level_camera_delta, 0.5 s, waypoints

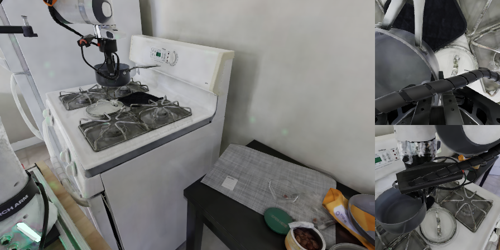R -343 262 851, -3 100 0, 28 1 -96, 8. Camera 404, 1 52 86, 100 -2 0

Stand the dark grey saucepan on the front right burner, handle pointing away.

R591488326505416500493
